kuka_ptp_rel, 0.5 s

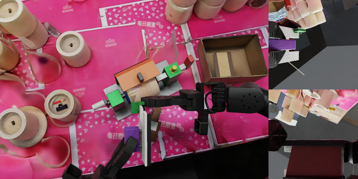R joints -16 -69 42 -118 67 -26 -33, 333 -37 343, 18 98 12, -42 -3 91, 0. L joints 49 51 -25 -146 77 -15 -25, 230 34 367, 62 -74 27, -43 -3 90, 24. Camera 213 28 1021, 24 -6 -97, -25 -97 0

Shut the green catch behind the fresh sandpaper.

R: PTP_REL {A1 -0.51, A2 0.44, A3 0.13, A4 1.83, A5 0.55, A6 -1.02, A7 -1.26}
L: GRIP(0.0)
